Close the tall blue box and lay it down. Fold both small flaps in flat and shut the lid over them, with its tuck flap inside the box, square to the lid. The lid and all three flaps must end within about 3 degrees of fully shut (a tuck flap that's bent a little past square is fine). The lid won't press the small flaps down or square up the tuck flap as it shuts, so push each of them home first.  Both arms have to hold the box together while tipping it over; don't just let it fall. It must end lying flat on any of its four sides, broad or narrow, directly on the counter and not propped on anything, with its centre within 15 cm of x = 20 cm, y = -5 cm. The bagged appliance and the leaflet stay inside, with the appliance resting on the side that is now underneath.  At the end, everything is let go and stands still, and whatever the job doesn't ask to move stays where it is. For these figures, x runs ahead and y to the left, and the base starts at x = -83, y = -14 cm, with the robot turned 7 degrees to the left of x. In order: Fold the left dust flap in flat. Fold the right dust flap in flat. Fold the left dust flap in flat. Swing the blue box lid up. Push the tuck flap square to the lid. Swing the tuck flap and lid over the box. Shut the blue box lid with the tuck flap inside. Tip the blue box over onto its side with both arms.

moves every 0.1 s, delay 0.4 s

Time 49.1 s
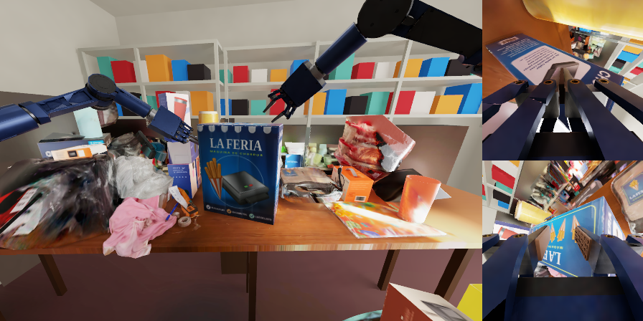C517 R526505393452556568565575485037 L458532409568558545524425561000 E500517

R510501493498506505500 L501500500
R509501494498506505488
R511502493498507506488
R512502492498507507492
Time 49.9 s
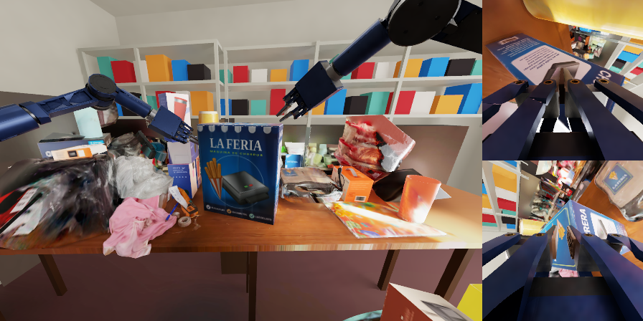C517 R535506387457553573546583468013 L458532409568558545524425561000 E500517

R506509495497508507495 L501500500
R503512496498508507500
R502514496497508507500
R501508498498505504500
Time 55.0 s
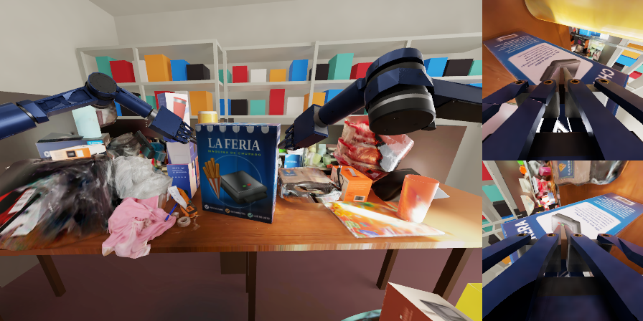C517 R535531384472551581487582444000 L458532408565559548521426564000 E500517

R504501508500495500500 L503499490498496500500
R503500508500495501500 L502499491498495500500
R503500511500491500500 L502500487496492500500
R504501509500494500500 L503499489498495501500
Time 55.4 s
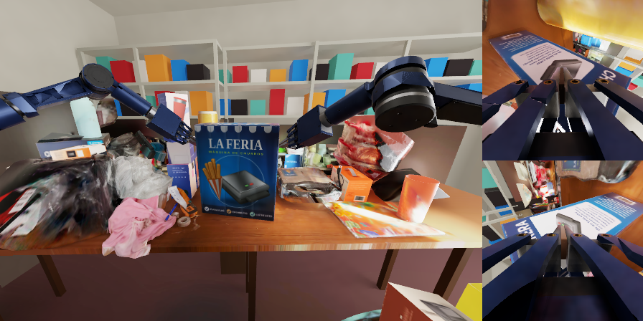C517 R537531389462550578494583444000 L458532404558563552513430570000 E500517

R503501510500494500500 L503499489498494501500
R501501512500491500500 L503500487496492500500
R502500510500494501500 L504499489497494500500
R502501509500495500500 L504499490498495500500
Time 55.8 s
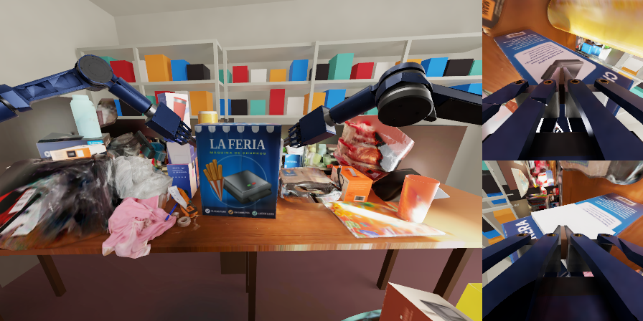C517 R538531393454550574500583444000 L458532399552565555506433574000 E500517

R500501509500493500500 L504500489498494500500
R500500508500494501500 L503499490498494500500
R500501506500496500500 L503499493498497500500
R500501505500496500500 L504500494498497499500
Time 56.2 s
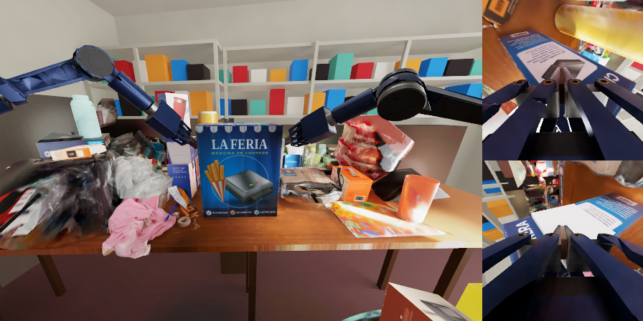C517 R539531398447550569506583445000 L459532395546568557498437577000 E500517

R499500506500495500500 L503500493498495499500
R499501506500496500500 L503500493498496500500
R499501505500496500500 L504499494499497500500
R499501504500497500500 L503499495499497500500
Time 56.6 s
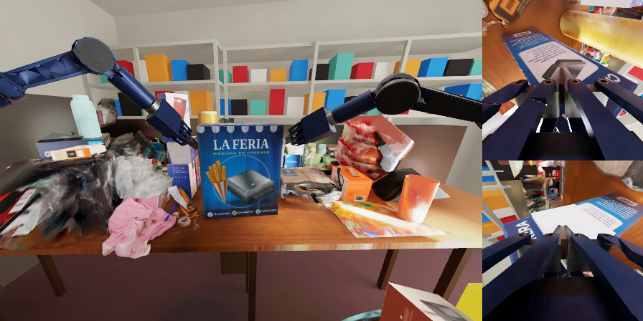C517 R539531401441549564510583446000 L460532391541570558492439579000 E500517

R499500504500497501500 L503500495499498500500
R499501503500497500500 L503500496499498499500
R499501503500498500500 L503500496499497499500
R498500502500497500500 L502500496
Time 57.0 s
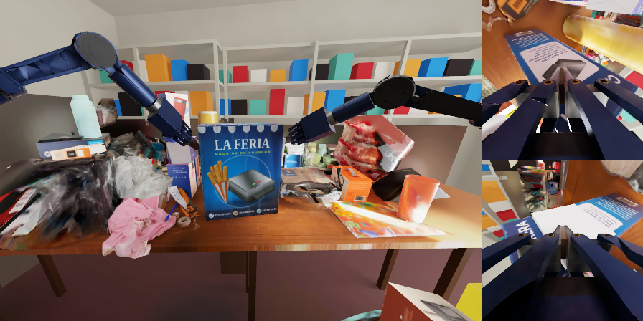C517 R540531404438549561514584447000 L460532389538571559487441580000 E500517

R498501502 L502500496499499500500
R498501502500498500500 L502500497498498500500
R499501502 L503499497
R499501502500498500500 L503499497500499499500
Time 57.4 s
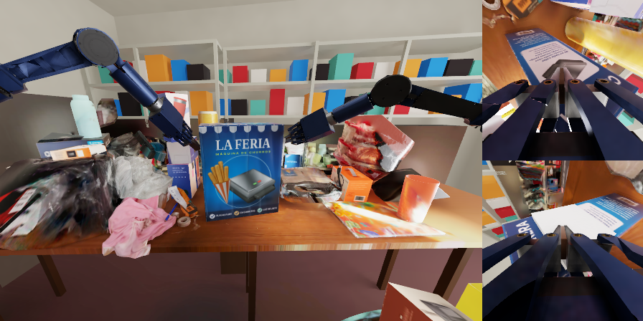C517 R540531405435549559515584447000 L461532388536572559483442580000 E500517

R498500501 L502500497500498499500
R498500501500498500500 L502500497
R499501502 L502500498499499500500
R499501502500498500500 L502500498
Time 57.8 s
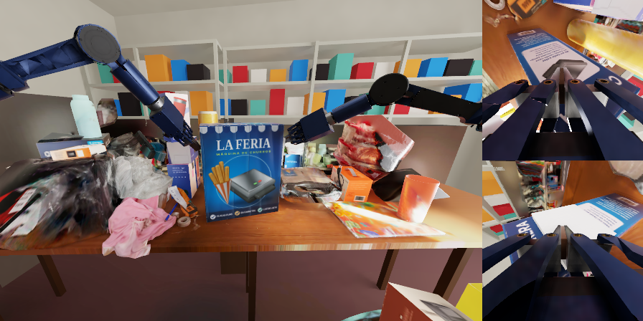C517 R539531407434549557517584448000 L462532386535573559481444580000 E500517

R498501501 L502499497499498500500
R498501501500499500500 L502500497
R498500501500498500500 L502500498500499500500
R498500501 L502499498499499499500
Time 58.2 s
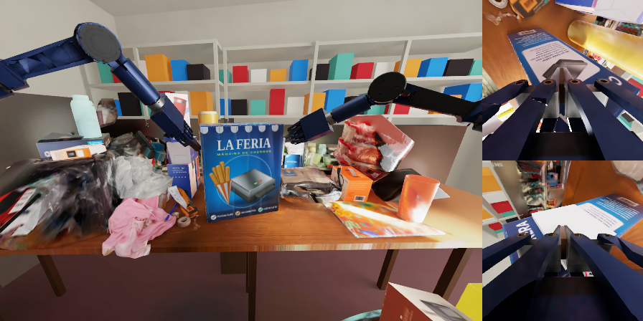C517 R539531408432549555518584449000 L462532385533573559479444580000 E500517

R499501501500499500500 L502499498
hold
hold
hold
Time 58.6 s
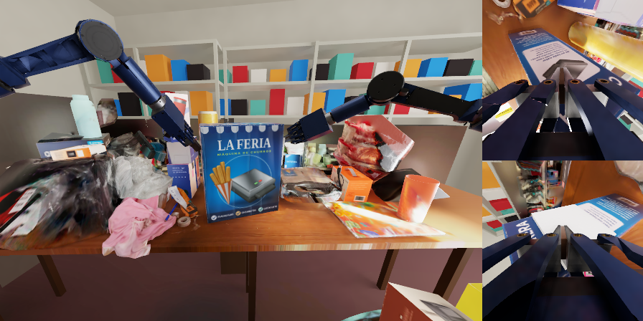C517 R539531408431548554519584449000 L462532384532574559477445580000 E500517

hold
hold
hold
hold
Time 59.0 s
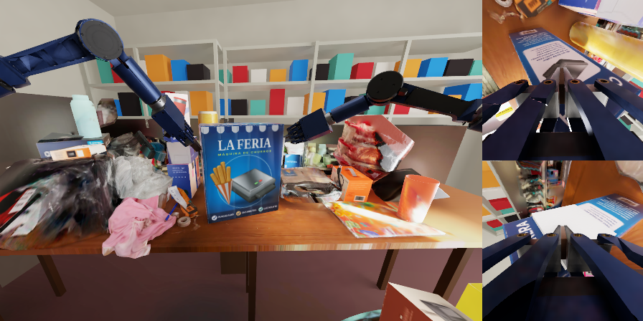C517 R539531409431548553520584449000 L463532384532574559476446581000 E500517

hold
R499500498 L501500498
R500500496 L502500498
R501500492 L503499495
R502499490 L503498492
R502498489 L504498489
R502498488499500500500 L505498488
R503498487 L505498487
R503499486499500500500 L505498486499500500500
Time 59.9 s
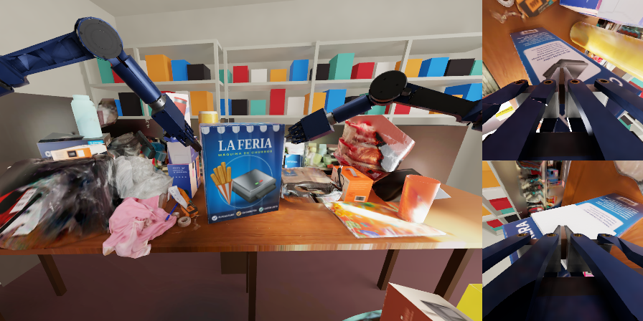C517 R540531407431548553519584449000 L463532383532574559476446581000 E500517

R502499488 L504498488
R502499488498499499500 L504499489499500499500
R503500486 L505500487
R503499486498500500500 L505499487498500499500
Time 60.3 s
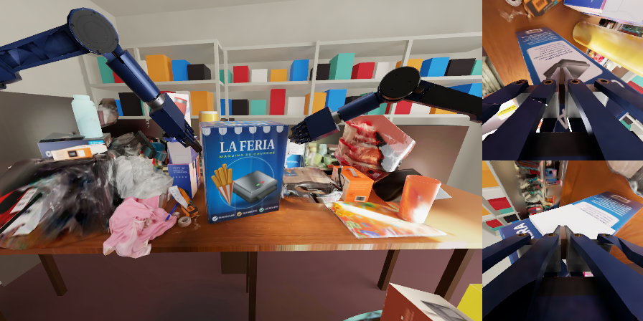C517 R542530402431549553520583448000 L465532377532574559476446581000 E500517

R503499486 L505499487
R501500490 L504499491
R502501490498499499500 L504500491499501500500
R502501487497499499500 L505501488498501499500
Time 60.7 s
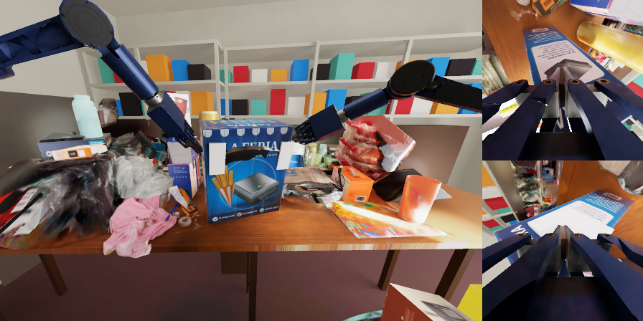C517 R543530397431551551520582446000 L467531372533575557476448582000 E500517

R502500486 L505500487498500499500
R503500486498500499500 L505500486498500499500
R502501489 L504500489
R502501489498500500500 L504501489498500500500
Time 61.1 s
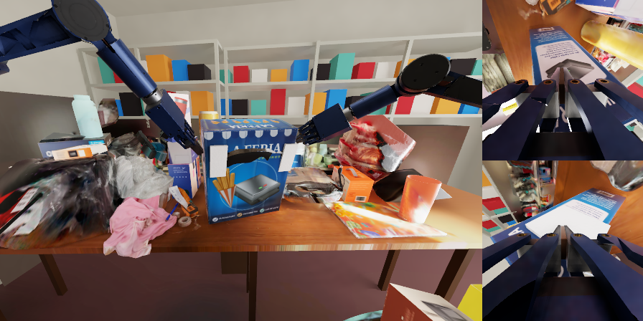C517 R545530392432553550521580444000 L468531368533576556476450583000 E500517

R503501486497500500500 L505502487
R502501486497500499500 L505502487498501499500
R502502487497499499500 L505501487497501499500
R502501488 L504501488
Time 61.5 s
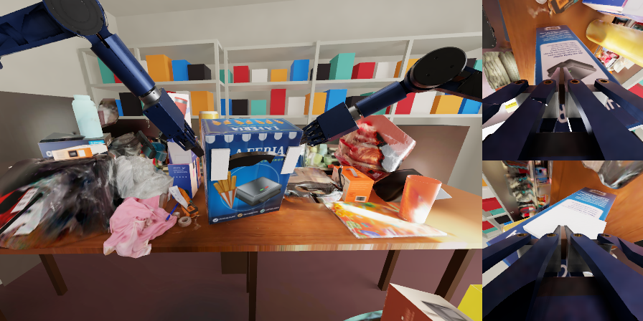C517 R547531387432556549522578442000 L470532362534577553475453584000 E500517

R502501488498500499500 L504502488498500499500
R503503486497500499500 L505503487
R503503486497500500500 L505503487498500499500
R502502486496500499500 L505502487497500499500
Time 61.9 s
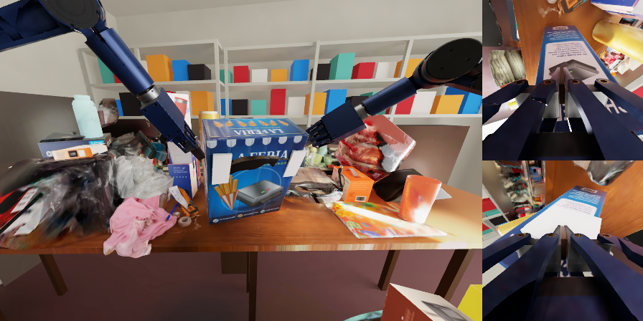C517 R549531381433558546523575438000 L472533357535579550475456586000 E500517

R502502488497499499500 L504502489
R502502489498499500500 L504503489498501499500
R502503487497500499500 L505504487497501499500
R502504486496500499500 L504504487497500499500
